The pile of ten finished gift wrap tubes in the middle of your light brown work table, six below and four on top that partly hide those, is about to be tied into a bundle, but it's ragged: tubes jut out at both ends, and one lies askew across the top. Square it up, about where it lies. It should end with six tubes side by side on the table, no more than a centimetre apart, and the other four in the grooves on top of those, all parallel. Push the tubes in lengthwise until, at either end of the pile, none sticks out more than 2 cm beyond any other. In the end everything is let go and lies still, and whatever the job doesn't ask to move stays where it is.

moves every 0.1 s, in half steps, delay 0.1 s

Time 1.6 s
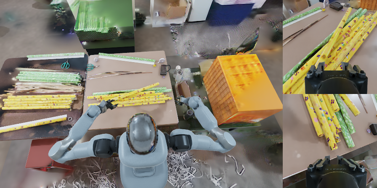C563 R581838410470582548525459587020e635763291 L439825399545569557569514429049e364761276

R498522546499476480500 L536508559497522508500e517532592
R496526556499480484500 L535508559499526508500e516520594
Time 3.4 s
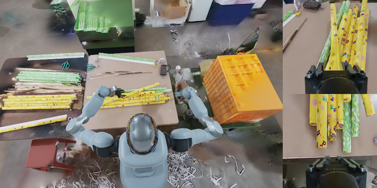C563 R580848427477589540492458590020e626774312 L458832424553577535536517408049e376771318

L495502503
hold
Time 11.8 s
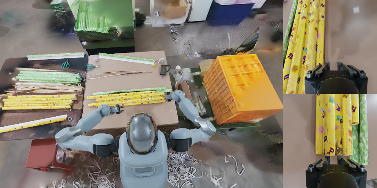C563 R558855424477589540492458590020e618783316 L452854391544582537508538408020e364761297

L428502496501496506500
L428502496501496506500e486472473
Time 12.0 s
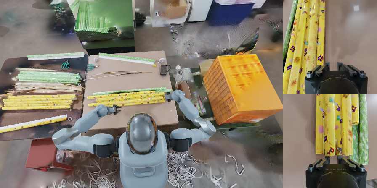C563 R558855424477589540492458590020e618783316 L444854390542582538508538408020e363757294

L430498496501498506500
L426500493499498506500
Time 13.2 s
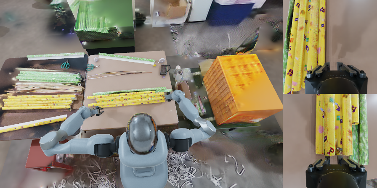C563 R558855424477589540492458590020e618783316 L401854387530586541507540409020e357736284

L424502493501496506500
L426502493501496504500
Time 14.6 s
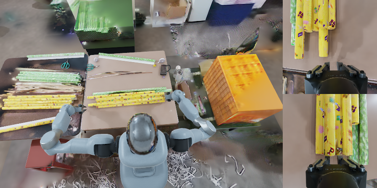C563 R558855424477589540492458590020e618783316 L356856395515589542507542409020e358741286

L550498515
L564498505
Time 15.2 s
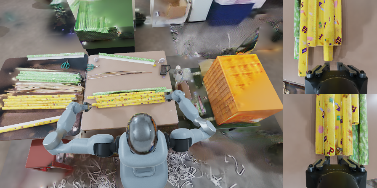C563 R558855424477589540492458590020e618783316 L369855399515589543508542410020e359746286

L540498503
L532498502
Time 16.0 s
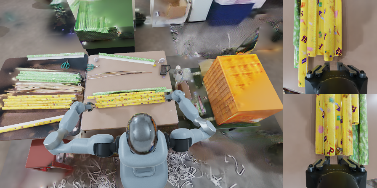C563 R558855424477589540492458590020e618783316 L376855400515589543508542410020e359747287

L518500501
L514498500
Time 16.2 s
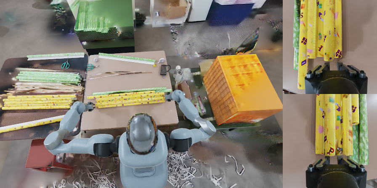C563 R558855424477589540492458590020e618783316 L378856400515589543508542410020e359747287

L508498499
L506500499
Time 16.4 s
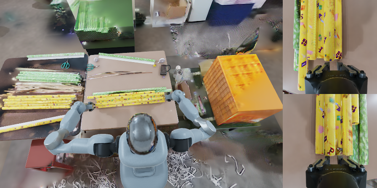C563 R558855424477589540492458590020e618783316 L379855400515589543508542410020e359747287

L504500499
L504500499
hold
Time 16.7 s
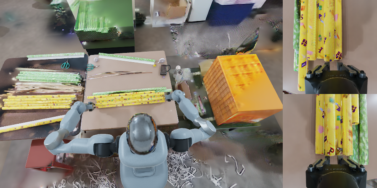C563 R558855424477589540492458590020e618783316 L379855400515589543508542410020e359747287

hold
hold
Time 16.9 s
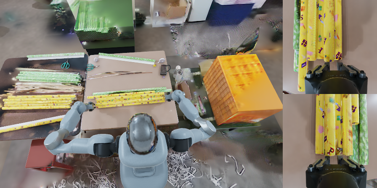C563 R558855424477589540492458590020e618783316 L379855400515589543508542410020e359747287

hold
R508486503 L488500500
R515472507 L474500500
R510446510 L462500499
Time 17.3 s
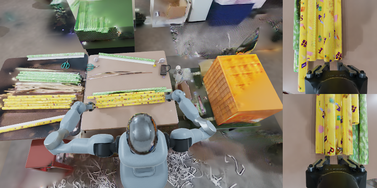C563 R559854423477589539492458591020e619782316 L378855400516589543508542410020e359747287

R501430506 L457500501
R497430508 L463500504
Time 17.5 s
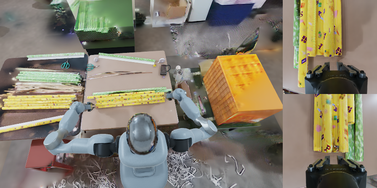C563 R559848424477589539492459591020e620781316 L375856400516589543507542410020e359747287

R476446520500498502500 L460498509
R456460529497498506500 L457496513
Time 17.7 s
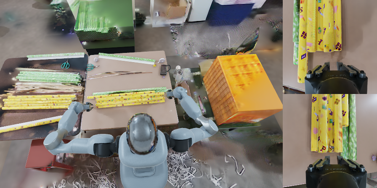C563 R558842425477589539492458591020e620780318 L372856400516589542508542409020e359747287

R441478536495498507500 L451498514
R441496536493498505500 L451498516
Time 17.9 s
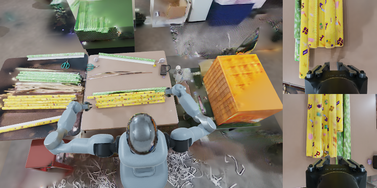C563 R553838428475589537492459591020e617780323 L368856401516589542507542409020e359748287

R439502538493498505500 L453498516
R439502538493498507500 L452496518
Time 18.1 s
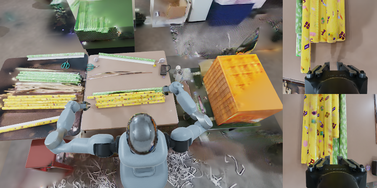C563 R547838432472590535492462592020e612782329 L364856402516589542507542409020e360749288

R441502538493498507500 L452498518
R441502536493498505500e460490556 L452498520
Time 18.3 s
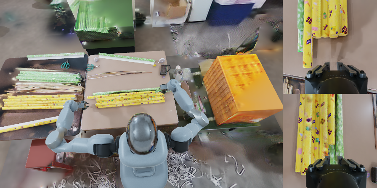C563 R540838435470590533492464593020e607783334 L360856404516589542507542409020e360751289

R439502536493498505500e460486554 L457498523
R443502539495498505500 L460496530
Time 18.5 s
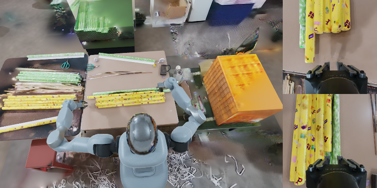C563 R534838439468590530492466594020e603782340 L357856406516589542507542409020e361753291

R441502538493498505500 L470498535
R439504536493498507500 L473498538
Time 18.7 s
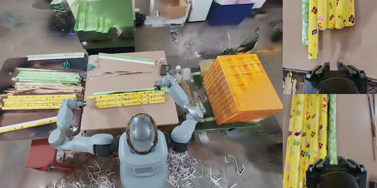C563 R528838443466590528492468594020e598781345 L354856409516589542507542409020e362755294

R439502538493498507500 L483498538
R441504536493498505500e449476548 L487498538
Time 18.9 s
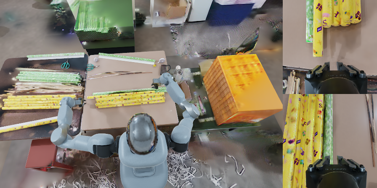C563 R521838447463589525492470595020e592781350 L352856413516589543507542410020e364758297

R439502536493498505500e449470550 L491500539e520532536
R445502539493498505500 L491500539e522530538
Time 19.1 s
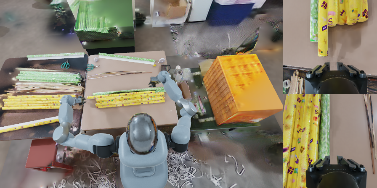C563 R514838450461589523492472596020e586779355 L352856416516589542507542409020e365761301

R448520534493498505500 L491498539
R452536528495498505500 L489496539
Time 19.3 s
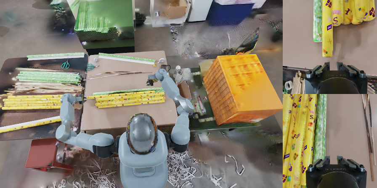C563 R508838454459589520491474596020e580776359 L352856421516589543507542410020e368764305

R470558511 L498500536
R486568500 L506502534
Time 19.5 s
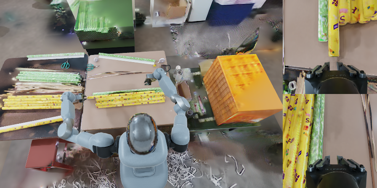C563 R503842456457588519491475596020e575776361 L351855425516589543507542410020e369765309

R495564491 L525502521
R498552489 L541500509
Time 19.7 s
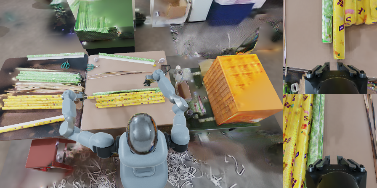C563 R502849456457588519491475596020e572777361 L353855428516589543508542410020e371766312

R500532486e509504495 L554500503
R501522480e517504493 L558498506
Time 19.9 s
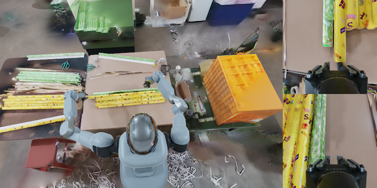C563 R502853455456588519492475597020e572778360 L357856428515589543509542410020e371766311

R507512485 L556498506
R501506492 L552496505
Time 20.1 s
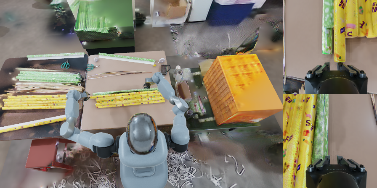C563 R502855453457588518491476597020e573779360 L363856429515589542508542409020e371767310

R501504496 L536496504
R500504498 L528496505
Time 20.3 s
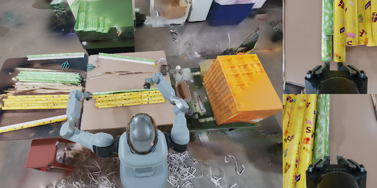C563 R502855453457588519491475597020e574779359 L367856429515589542508542409020e371767310

L526498504
L528498505
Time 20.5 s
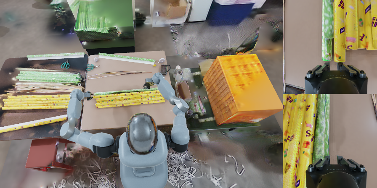C563 R502855453457588519491475597020e574779359 L370856429515589542508542409020e371768309

L524498504
L518500503
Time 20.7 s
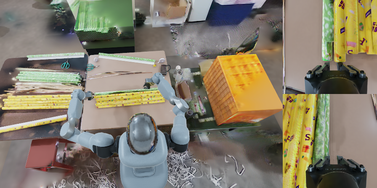C563 R502855453457588519491475597020e574779359 L372856429515589543508542410020e371768309

L514500502
Re507490505 L514500502
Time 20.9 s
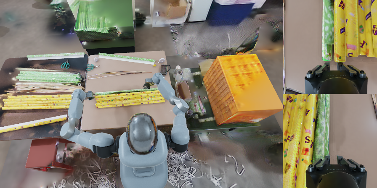C563 R502855453457588519491475597020e574779359 L374855429515589543508542410020e371768309

Re507490505 L514500502
R506500501 L514500502
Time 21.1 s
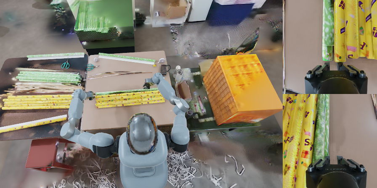C563 R502855453456588518491476597019e574778360 L375855430515589543508542410020e371768309

L514500502e506512501
L510502502e506512501
